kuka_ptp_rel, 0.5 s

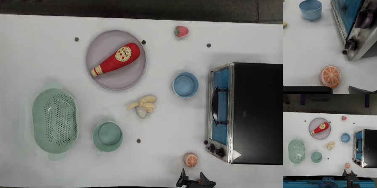R joints -62 77 30 -3 -38 -37, 208 -212 70, 78 -15 -61, -18 -98 0, 74. Camera 516 27 1046, 2 -2 -100, 2 -100 2

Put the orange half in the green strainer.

PTP_REL {A1 3.03, A2 9.58, A3 -1.12, A4 11.53, A5 1.94, A6 2.52}
